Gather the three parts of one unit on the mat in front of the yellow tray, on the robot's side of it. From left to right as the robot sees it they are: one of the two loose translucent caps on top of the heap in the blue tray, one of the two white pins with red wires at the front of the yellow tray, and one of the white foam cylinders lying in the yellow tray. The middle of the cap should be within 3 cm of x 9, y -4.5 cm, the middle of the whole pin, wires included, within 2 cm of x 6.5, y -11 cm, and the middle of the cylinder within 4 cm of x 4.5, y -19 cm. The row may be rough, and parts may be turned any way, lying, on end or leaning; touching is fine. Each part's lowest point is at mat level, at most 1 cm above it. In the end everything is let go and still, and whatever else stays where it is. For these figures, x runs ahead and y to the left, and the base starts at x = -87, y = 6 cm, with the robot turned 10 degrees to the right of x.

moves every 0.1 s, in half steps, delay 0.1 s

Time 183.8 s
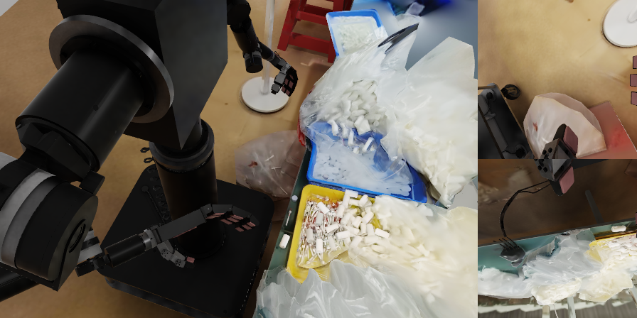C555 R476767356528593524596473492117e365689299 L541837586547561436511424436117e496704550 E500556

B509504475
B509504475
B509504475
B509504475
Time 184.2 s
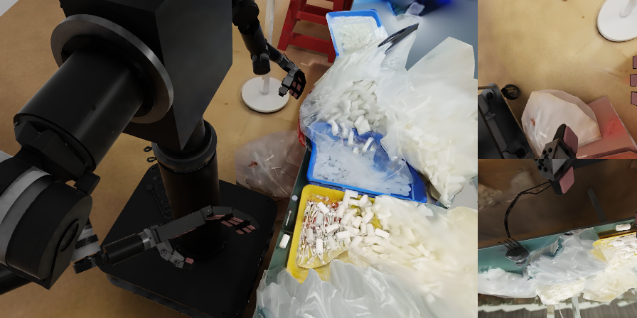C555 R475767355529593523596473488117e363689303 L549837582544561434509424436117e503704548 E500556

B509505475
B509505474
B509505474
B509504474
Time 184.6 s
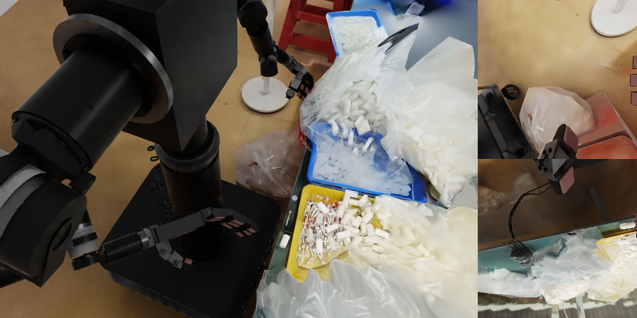C555 R474767354530593522595473485117e360689306 L558837578542561432506424436117e510704546 E500556

B510504475
B510504475
B510505475
B509505475
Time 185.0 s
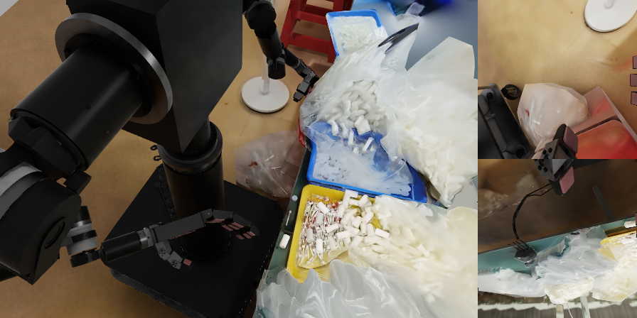C555 R474767353530593520594473481117e357689310 L566837573539561431504424435117e517704544 E500556

B507504480
B505503486
B503502491
B502502494
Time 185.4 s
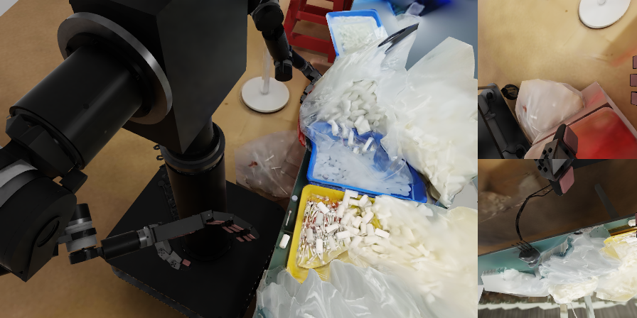C555 R473767353531593519594473478117e355689313 L573837569536561429501424435117e523704541 E500556

hold
hold
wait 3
L501502497
L502504492
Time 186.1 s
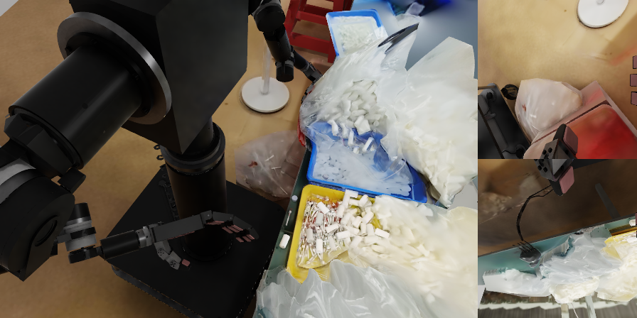C555 R473767353531593519594473477117e355689314 L574837568536561429501424435117e524704541 E500556

L507506485
L511508478498500501500
L510508476
L509508479498500501500
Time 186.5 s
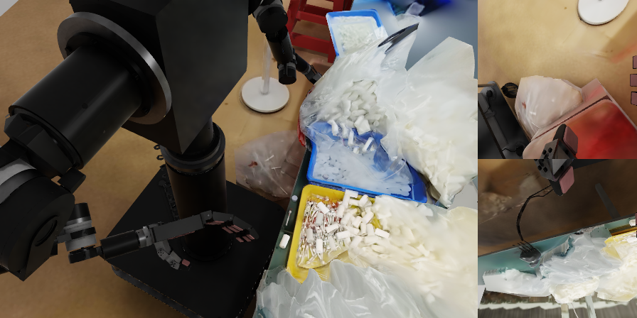C555 R473767353531593519594473477117e355689314 L575838565536560429501423436117e526704539 E500556

L507508483e530496500
L507506485e528496501
L507506483496498500500
L504504486
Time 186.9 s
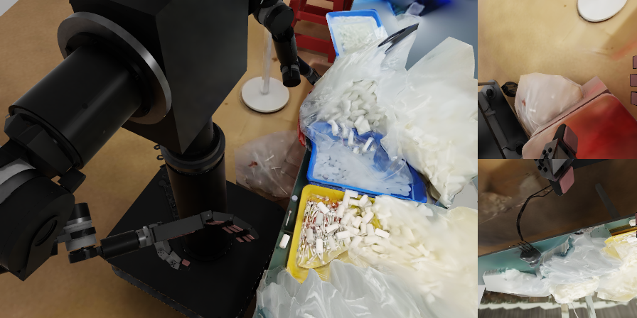C555 R473767353531593519594473477117e355689314 L576839561535560428501423437117e530704538 E500556

L501502493e497502495
L495502491
L493502492
L491502491499502498500
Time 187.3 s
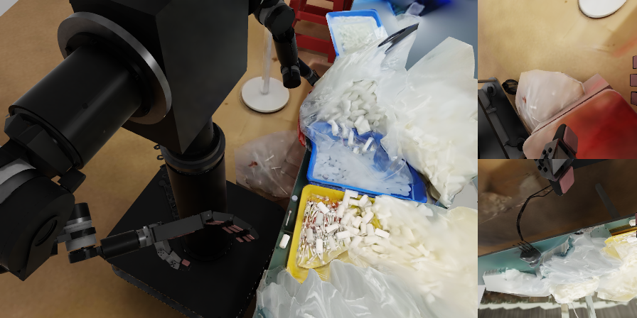C555 R473767353531593519594473477117e355689314 L577840559535559427502422437117e531704538 E500556

L493502495
L493502495
L494502494
L492502493
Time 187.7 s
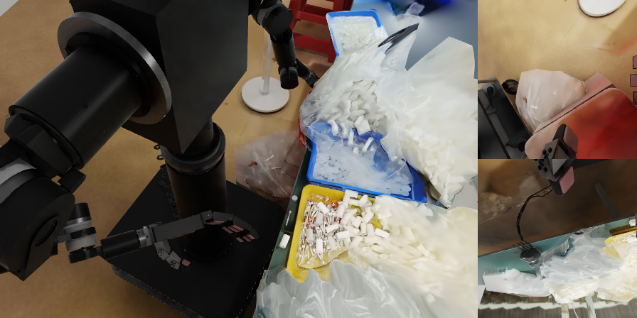C555 R473767353531593519594473477117e355689314 L575840558535558427500422438117e529704537 E500556

L493502492
L492502493499500498500
L494500494
L495502496
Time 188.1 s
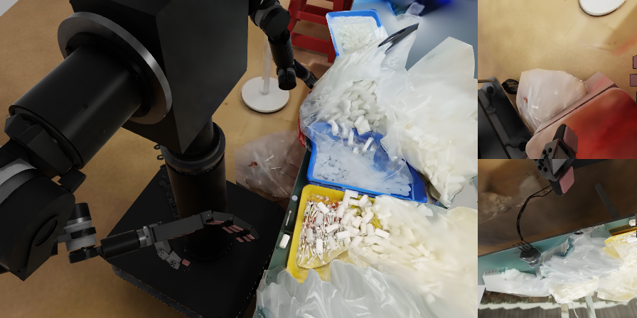C555 R473767353531593519594473477117e355689314 L574840557536558427500422438117e527705536 E500556

L495502496
L498502496
L495502496
L495500496
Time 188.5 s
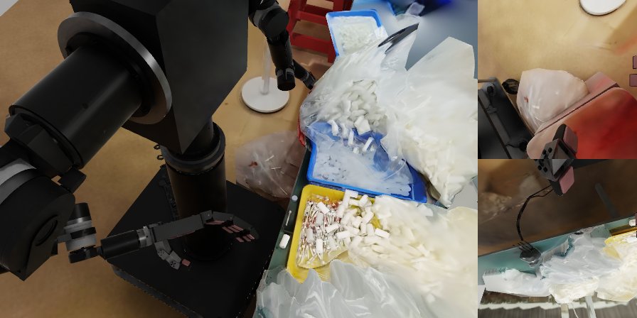C555 R473767353531593519594473477117e355689314 L573840557536558427500422438117e526705536 E500556

L495502496
L495502496499502498500e505498502
L498500496
L496502497
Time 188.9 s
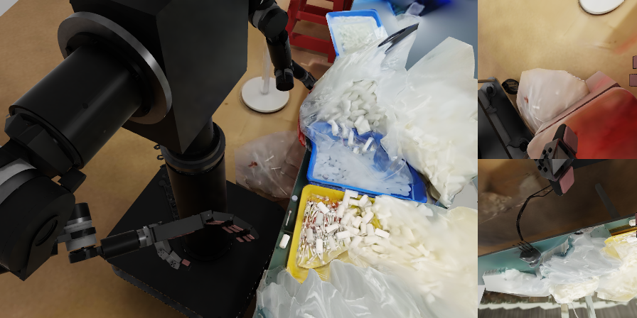C555 R473767353531593519594473477117e355689314 L573840556536557426499421438117e526705535 E500556

L495502496
L497502495
L497502495
L498502496
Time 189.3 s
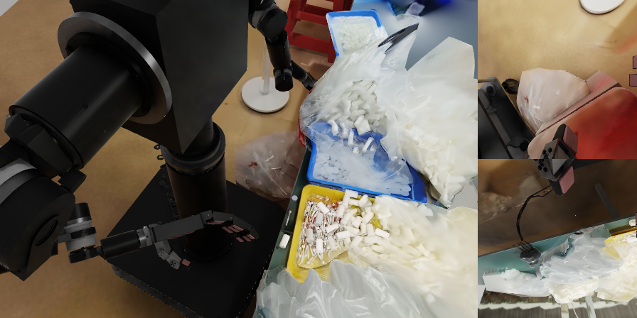C555 R473767353531593519594473477117e355689314 L572840556536557426499421438117e525705535 E500556

L496502497
L498500496
hold
hold
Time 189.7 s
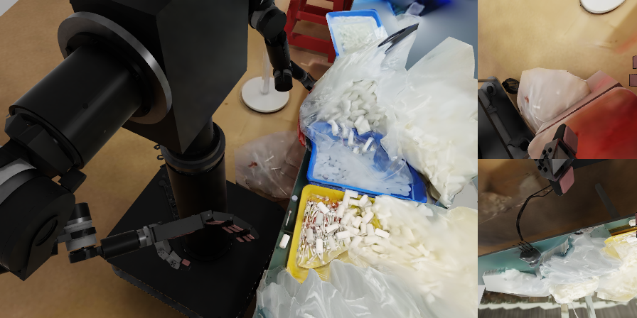C555 R473767353531593519594473477117e355689314 L572840555536557426499421438117e524705534 E500556

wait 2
L496502497
L495502496
L495502496
L494502494
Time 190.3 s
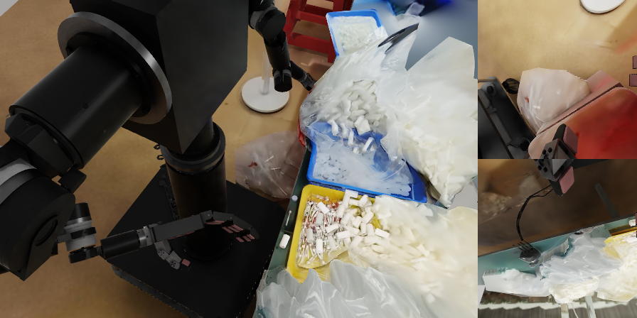C555 R473767353531593519594473477117e355689314 L571840555536557426499421438117e524705534 E500556

L494502494
L495502496
L495502496
L495500496
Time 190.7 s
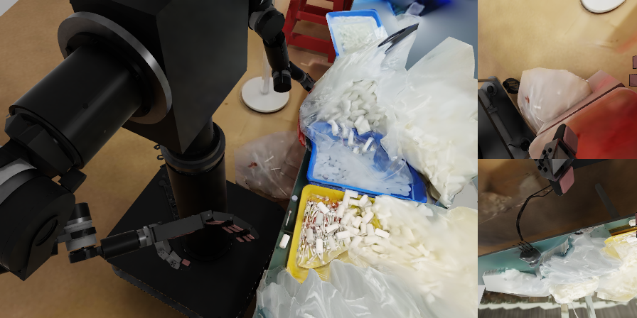C555 R473767353531593519594473477117e355689314 L570840554536557426499421438117e523705533 E500556

L495500496
L494502494
L494502494
L496502497
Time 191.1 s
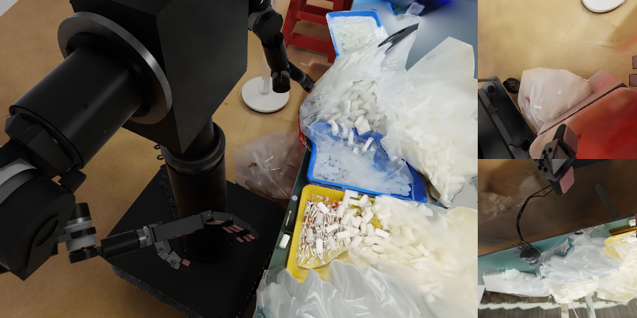C555 R473767353531593519594473477117e355689314 L570840553536557426499421438117e521706532 E500556

L496502497
L495502496
L495502496
L495502496
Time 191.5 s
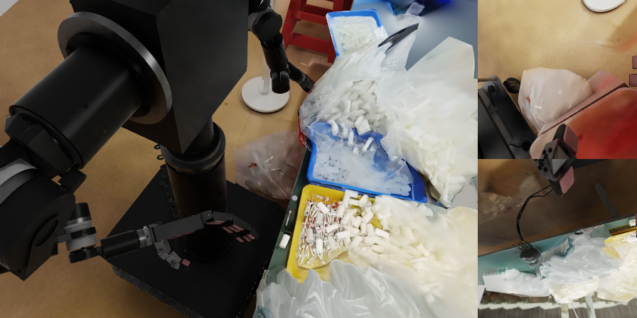C555 R473767353531593519594473477117e355689314 L569840553536557426499421438117e521706532 E500556

L495502496
L495500496
L495500496
L496502497
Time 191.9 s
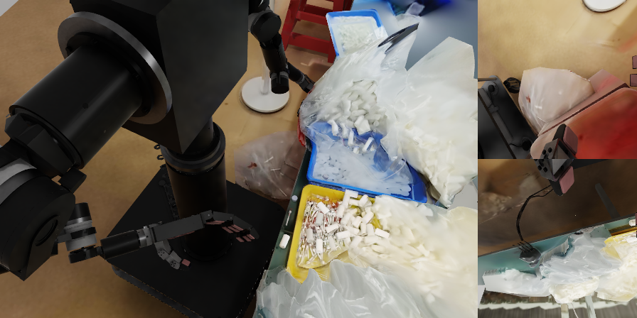C555 R473767353531593519594473477117e355689314 L569840552536557426499421438117e520706531 E500556

hold
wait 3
L498502496
L497502495
L496502493
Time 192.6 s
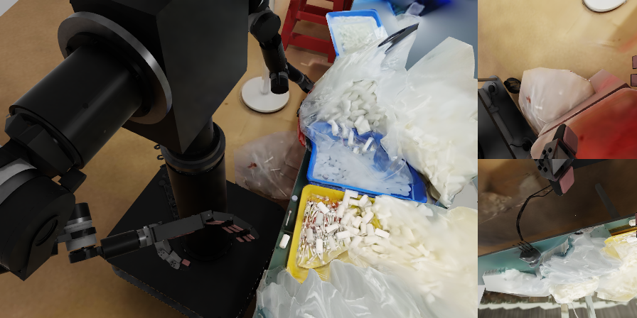C555 R473767353531593519594473477117e355689314 L568840552536557426499421438117e519706531 E500556

L494502494
L494502494
L494500494
L494500494
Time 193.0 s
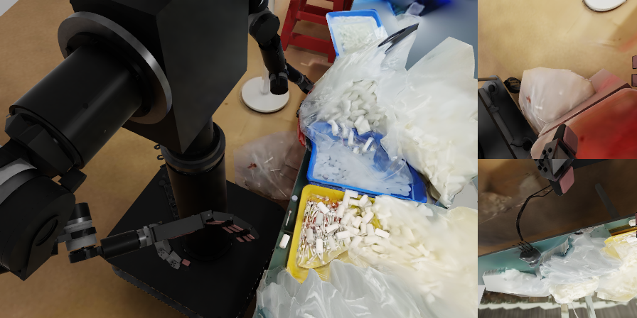C555 R473767353531593519594473477117e355689314 L568840551536557426498421438117e518706530 E500556

L494502494
L494502494
L494502494
L494502494
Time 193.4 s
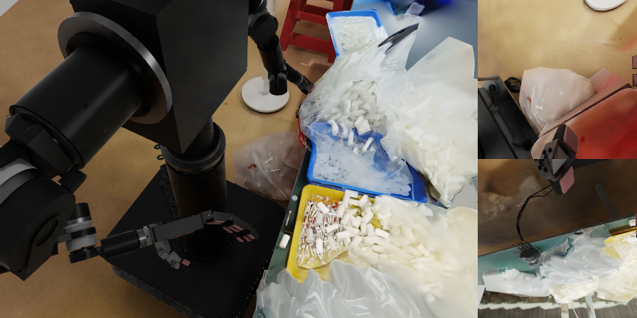C555 R473767353531593519594473477117e355689314 L567840550536557426498421438117e517706529 E500556

L495502496
L495502496
L495502496
L494502494
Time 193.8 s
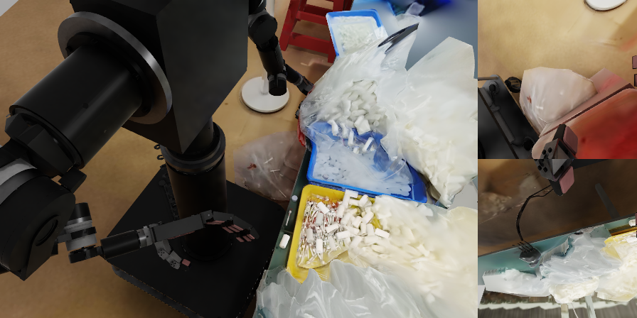C555 R473767353531593519594473477117e355689314 L566840550536557426498421438117e516706528 E500556

L495502496
L498502496
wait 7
L500502500
L501502502
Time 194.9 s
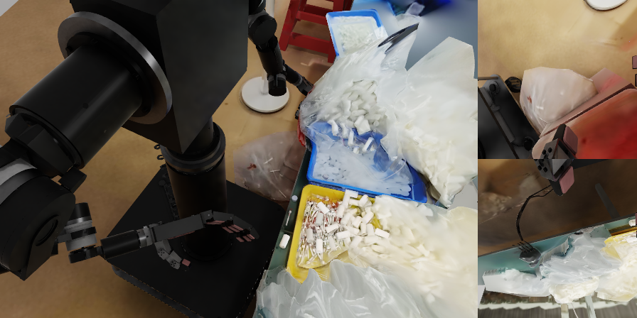C555 R473767353531593519594473477117e355689314 L566840549536557426499421438117e516706528 E500556

L504500507
L507500512
L510500515
L513498516
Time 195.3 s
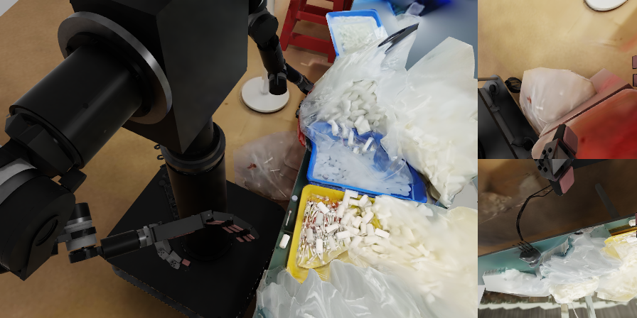C555 R473767353531593519594473477117e355689314 L567840551536557426499421438117e518706530 E500556

L513498520
L514498522
L517498523
L517498523
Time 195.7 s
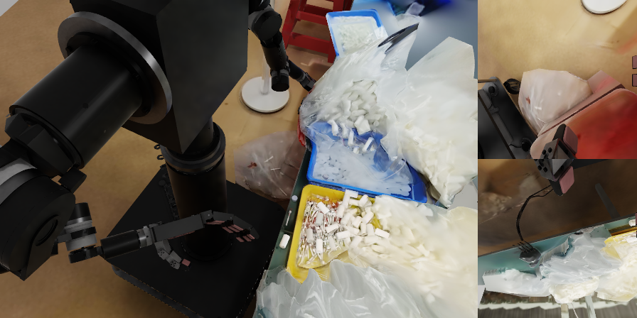C555 R473767353531593519594473477117e355689314 L570839556536557426499421438117e521705534 E500556

L516498521
L515498519
L511498521
L507496521
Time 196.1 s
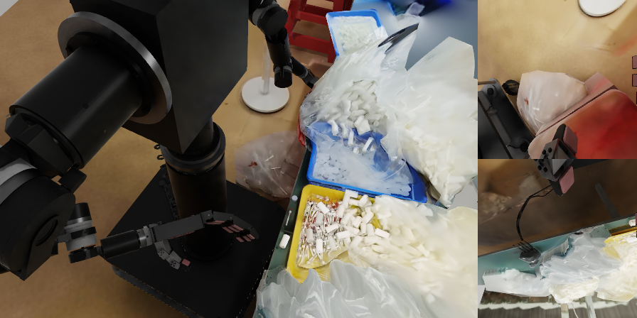C555 R473767353531593519594473477117e355689314 L573839560536557426499421438117e525704538 E500556

L495494521
L483494519e484498509
L480494518
L481494515
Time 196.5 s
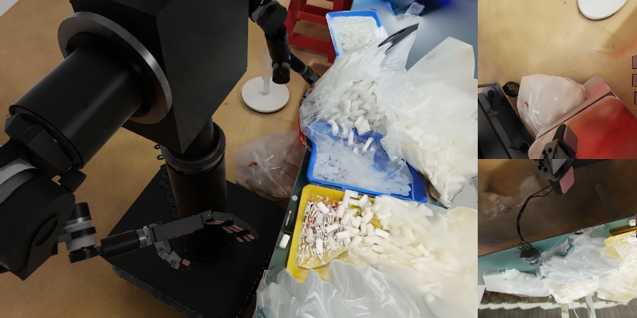C555 R473767353531593519594473477117e355689314 L572837564536557426499421439117e525704540 E500556

L480494513
L477494512
L475494513
L474494514
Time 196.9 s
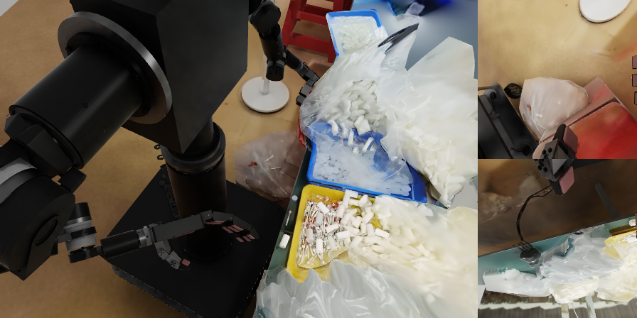C555 R473767353531593519594473477117e355689314 L567836567536557426499421439117e519704541 E500556

L474494514
L484496509
L481496503
L476496502498500501500
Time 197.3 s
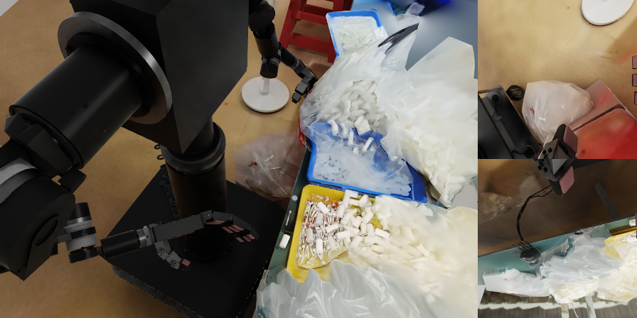C555 R473767353531593519594473477117e355689314 L563834569536557426499421438117e514703541 E500556

L471496505498498501500
L472494506
L472494504497498499500
L474498494
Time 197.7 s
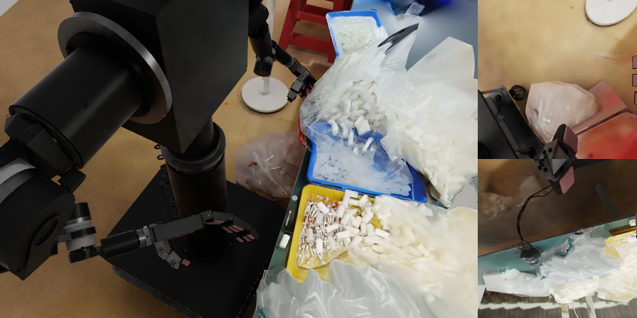C555 R473767353531593519594473477117e355689314 L558833570537556426499420440117e509703541 E500556

L476500486498496501500
L476500481496496500500
L476500481496496500500
L478500485
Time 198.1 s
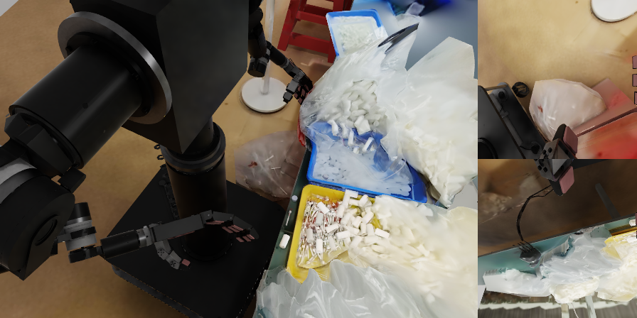C555 R473767353531593519594473477117e355689314 L553832567539554425501419442117e505702539 E500556

L482500480497496499500
L485502476496494500500
L487502475496496500500
L487502475497496499500
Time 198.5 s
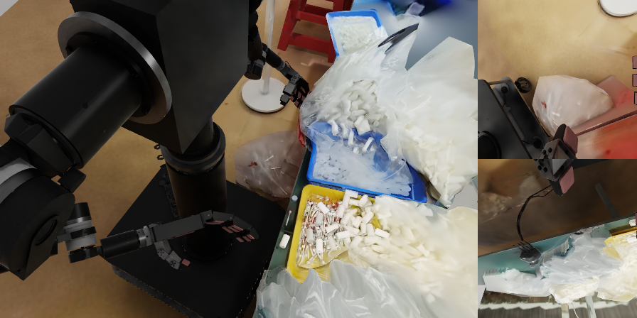C555 R473767353531593519594473477117e355689314 L549832563541552425503417444117e501702536 E500556

L487502475497494499500
L486502474496494500500
L490502482
L490502482497498499500
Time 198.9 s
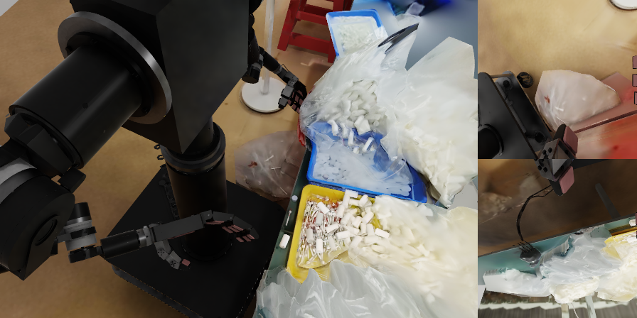C555 R473767353531593519594473477117e355689314 L547833557544550426504416446117e498702533 E500556

L487502477496496500500
L485504476496496500500
L485504476497496499500
L486502474496494500500
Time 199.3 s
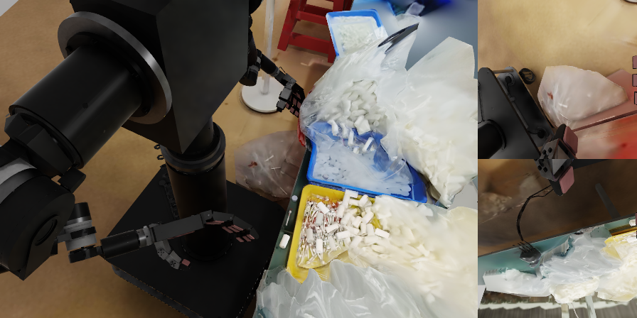C555 R473767353531593519594473477117e355689314 L544833553546548425506414449117e496702530 E500556

L486502474496494500500
L487502475497496499500
L490502482
L490502482497496499500
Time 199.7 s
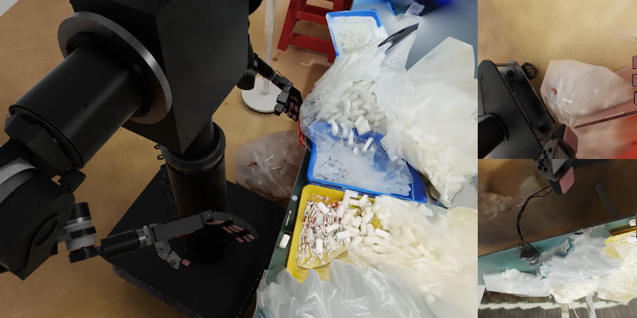C555 R473767353531593519594473477117e355689314 L542833548549546426507413451117e494702527 E500556

L487502477496494500500
L486502474496496500500
L487502475496496500500
L487502475496494500500
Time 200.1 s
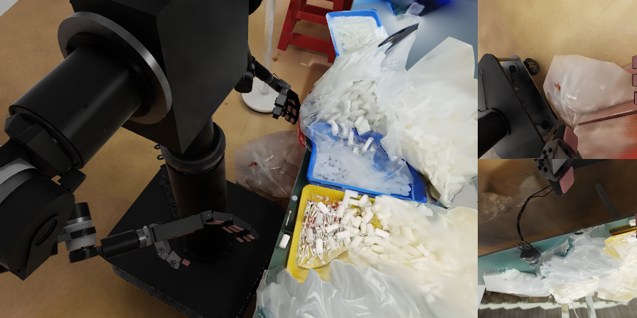C555 R473767353531593519594473477117e355689314 L539833543552543426508412454117e492701524 E500556

L487504475496494500500
L487504475497496499500
L490502478497498499500
L492502477496496500500
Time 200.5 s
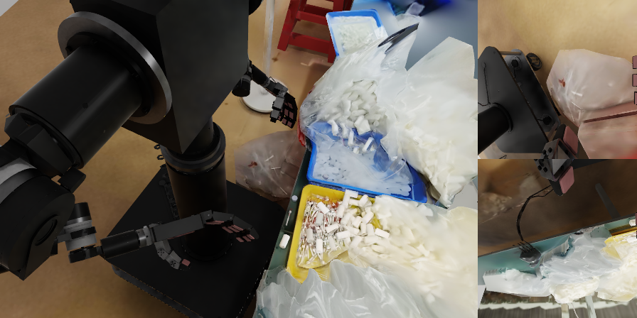C555 R473767353531593519594473477117e355689314 L536834538554541427510410457117e491701521 E500556

L491502475496496500500
L490502474497494499500
L488504474497494499500
L490504474495496498500
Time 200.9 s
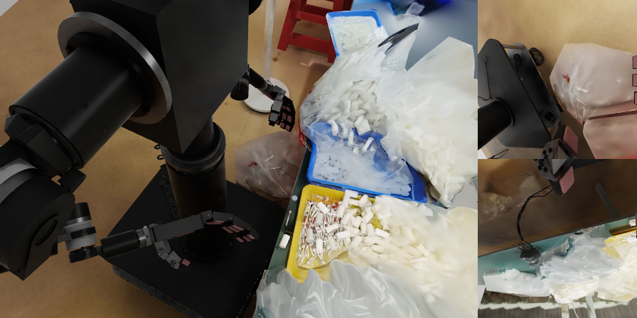C555 R473767353531593519594473477117e355689314 L535834534557540428511409459117e490701519 E500556

L490504474496496500500
L490504474496494500500e503500480
L492502473496494500500
L491504475
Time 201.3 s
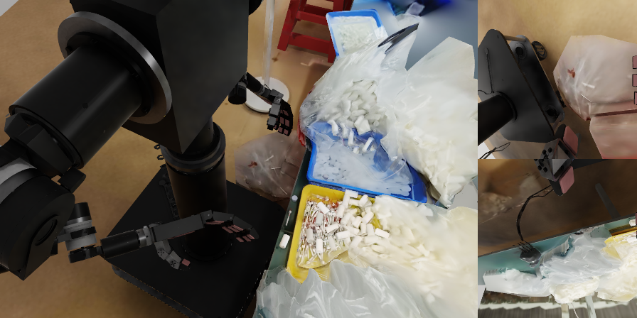C555 R473767353531593519594473477117e355689314 L533835528560537428512408463117e490701516 E500556

L492504477497498499500
L496502480497496499500
L495502482497496499500
L495502482
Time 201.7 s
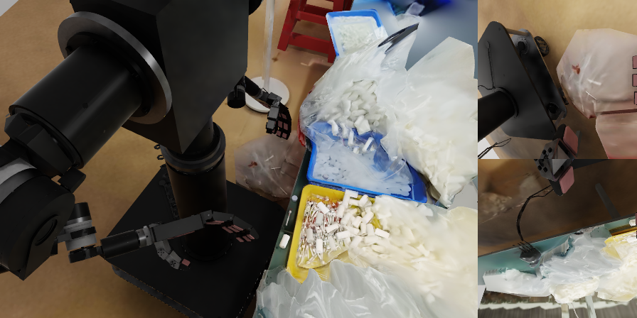C555 R473767353531593519594473477117e355689314 L531835523562535430513407465117e490701513 E500556

L497504486497498499500
L497502486
L498502492498498501500
L498502492
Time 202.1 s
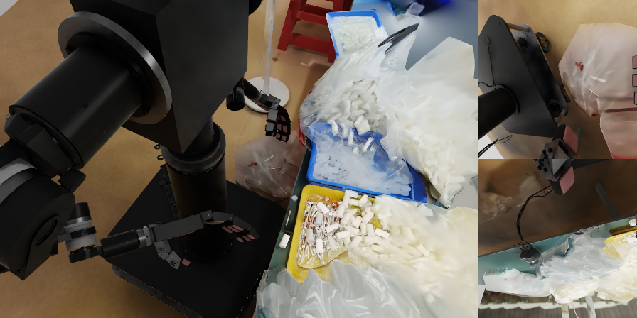C555 R473767353531593519594473477117e355689314 L530835520563533430513406467117e491701512 E500556

L499502489500498500500
L499502489
L500502491497498499500
L498502492
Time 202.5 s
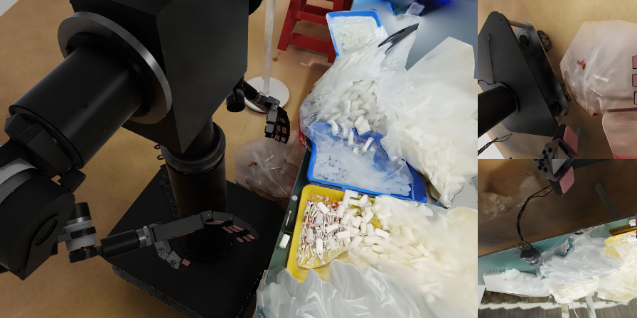C555 R473767353531593519594473477117e355689314 L530836518564533431514406468117e491701511 E500556

L499502494
L499502494
L499502494500498500500
L499502494
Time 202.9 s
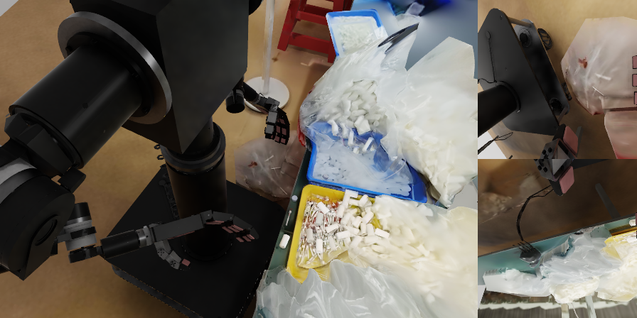C555 R473767353531593519594473477117e355689314 L529836517564532431514406469117e491701511 E500556

L499502494
L500502496
L500500496498498501500
L500500496
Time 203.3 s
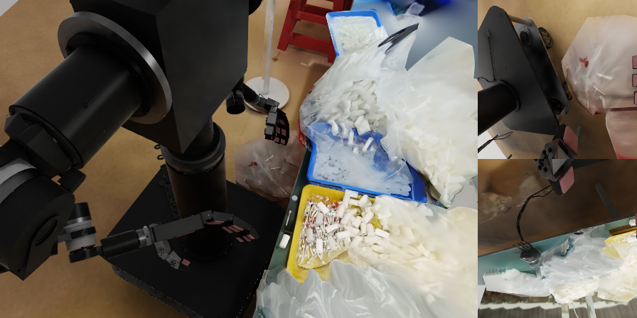C555 R473767353531593519594473477117e355689314 L529836516565532431514406469117e491701510 E500556

L499502494
L500502496
L500502496
L500502496
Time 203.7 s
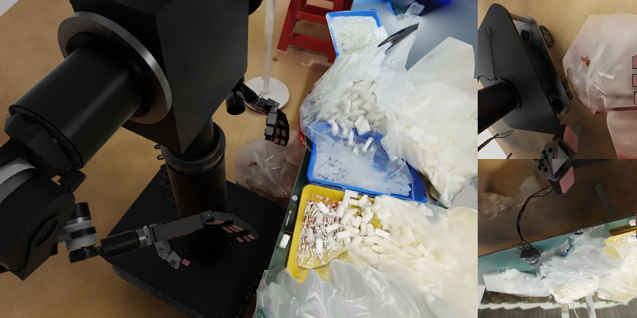C555 R473767353531593519594473477117e355689314 L529836515565532431514406470117e491701510 E500556

L502502495
L503502496499500498500
hold
hold
